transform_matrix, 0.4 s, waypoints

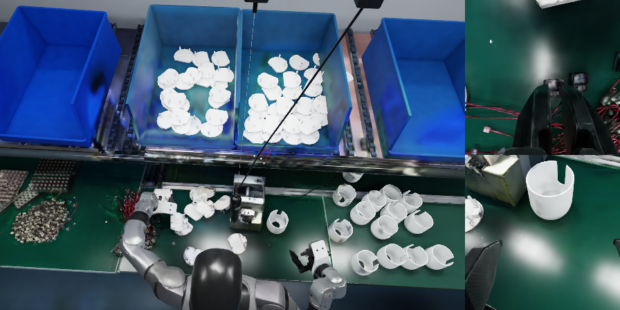R 171 -269 157, 73 35 -59, 39 -92 -6, 81. L 306 287 14, 0 -1 -100, -100 0 0, 7. Camera -112 -16 1117, 56 1 -83, 6 -100 3
right matrix: 0.565 0.392 0.726 0.171 0.185 -0.918 0.351 -0.269 0.804 -0.064 -0.591 0.157; gripper: 0.081
left matrix: 0.002 -1.000 0.004 0.306 -1.000 -0.002 -0.011 0.287 0.011 -0.004 -1.000 0.014; gripper: 0.007

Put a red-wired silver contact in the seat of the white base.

right matrix: 0.565 0.392 0.726 0.171 0.186 -0.918 0.351 -0.269 0.804 -0.063 -0.591 0.157
left matrix: -0.005 -1.000 -0.003 0.304 -1.000 0.005 -0.005 0.286 0.005 0.003 -1.000 0.026; gripper: 0.002
